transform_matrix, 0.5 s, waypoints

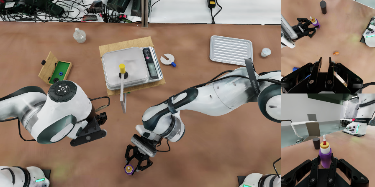R 66 60 48, -75 53 -40, 58 81 -1, 41. L 216 206 217, 0 -1 -100, -36 93 -1, 30. Camera 3 0 1023, 42 2 -91, 3 -100 -1
right matrix: -0.321 0.584 -0.746 0.066 0.239 0.812 0.532 0.060 0.916 -0.008 -0.400 0.048; gripper: 0.041
left matrix: -0.934 -0.358 -0.002 0.216 -0.358 0.934 -0.010 0.206 0.005 -0.009 -1.000 0.217; gripper: 0.030

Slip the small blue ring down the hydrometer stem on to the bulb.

right matrix: -0.323 0.582 -0.746 0.066 0.239 0.813 0.531 0.060 0.916 -0.007 -0.402 0.048; gripper: 0.000
left matrix: -0.767 -0.641 -0.005 0.395 -0.641 0.767 0.000 0.338 0.004 0.003 -1.000 0.198; gripper: 0.029
